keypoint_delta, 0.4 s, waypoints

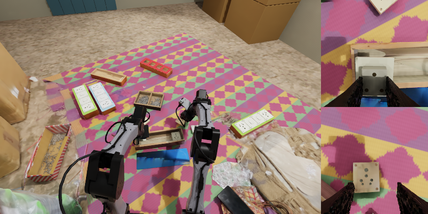R 157 796 613, -34 85 41, 68 -8 73, 57. L -108 774 453, 0 94 35, 99 -4 11, 31. Camera 881, 0 76 65, 100 0 0

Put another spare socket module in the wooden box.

R499519502491492501481496499 L508508501495496510505496510
